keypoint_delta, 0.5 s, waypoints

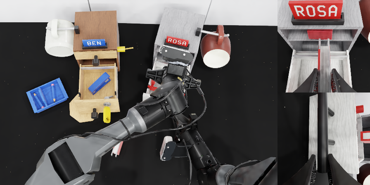R 115 833 282, -31 40 86, 12 -88 46, 13. L 102 749 395, 14 71 69, 97 3 -23, 16. Camera 884, 0 92 40, 100 0 0

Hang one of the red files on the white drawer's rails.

R501500501500490505497513493 L507498498490498503521499496
